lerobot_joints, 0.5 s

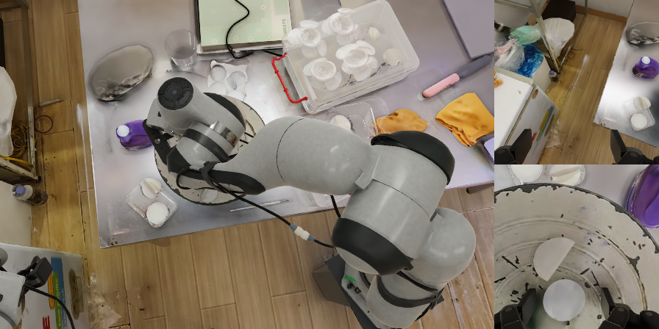R joints 27 13 1 -124 -1 136 -64, 495 -46 130, 0 0 -100, 100 4 0, 74. L joints 4 -63 8 -159 4 124 6, 351 373 403, 49 2 -87, 3 -100 -1, 90. Camera 143 -4 1302, 20 -11 -97, -47 -88 0
{"right_j1.pos": 26.8, "right_j2.pos": 12.8, "right_j3.pos": 0.9, "right_j4.pos": -124.0, "right_j5.pos": -1.2, "right_j6.pos": 136.1, "right_j7.pos": -63.9, "right_grip.pos": 83, "left_j1.pos": 4.5, "left_j2.pos": -63.2, "left_j3.pos": 7.6, "left_j4.pos": -158.7, "left_j5.pos": 4.3, "left_j6.pos": 124.2, "left_j7.pos": 6.4, "left_grip.pos": 100}

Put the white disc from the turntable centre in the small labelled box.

{"right_j1.pos": 26.5, "right_j2.pos": 11.7, "right_j3.pos": 0.9, "right_j4.pos": -125.8, "right_j5.pos": -1.2, "right_j6.pos": 137.0, "right_j7.pos": -63.9, "right_grip.pos": 84, "left_j1.pos": 4.5, "left_j2.pos": -63.2, "left_j3.pos": 7.6, "left_j4.pos": -158.7, "left_j5.pos": 4.3, "left_j6.pos": 124.2, "left_j7.pos": 6.4, "left_grip.pos": 100}
